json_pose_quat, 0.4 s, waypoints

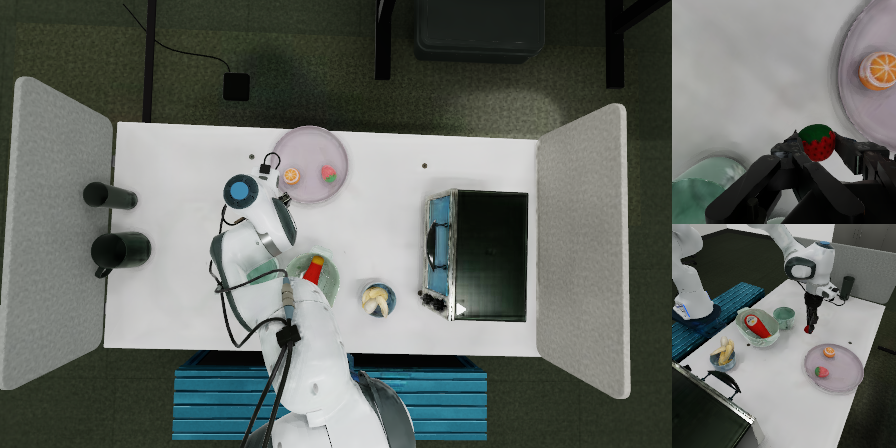R 575 189 90, 0 -2 -100, 61 -80 2, 36. Camera 506 33 1065, 4 -3 -100, 2 -100 3
{"arm": {"position": [0.575, 0.189, 0.090], "rotation": [0.010, 0.947, 0.320, -0.004], "gripper": 0.036}}

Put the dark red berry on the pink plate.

{"arm": {"position": [0.669, 0.101, 0.076], "rotation": [0.000, 0.797, 0.604, -0.003], "gripper": 0.000}}
